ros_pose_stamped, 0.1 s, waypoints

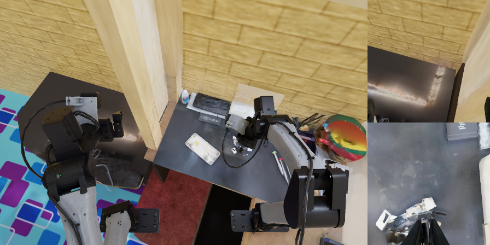R 303 -179 58, 22 26 -94, 91 -40 10, 9. L 274 271 300, 83 -1 -55, 0 -100 1, 98. Camera -12 33 868, 42 1 -91, 0 -100 -1
right_pose: {position: {x: 0.3033, y: -0.1788, z: 0.0578}, orientation: {x: -0.821, y: -0.543, z: -0.167, w: 0.049}}
right_gripper: {position: 0.0085}
left_pose: {position: {x: 0.2741, y: 0.2712, z: 0.2996}, orientation: {x: 0.881, y: 0.003, z: 0.473, w: 0.006}}
left_gripper: {position: 0.0982}

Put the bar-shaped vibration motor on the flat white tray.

right_pose: {position: {x: 0.3301, y: -0.1768, z: 0.0826}, orientation: {x: -0.907, y: -0.359, z: -0.219, w: 0.029}}
right_gripper: {position: 0.0027}
left_pose: {position: {x: 0.2741, y: 0.2712, z: 0.2998}, orientation: {x: 0.881, y: 0.003, z: 0.474, w: 0.006}}
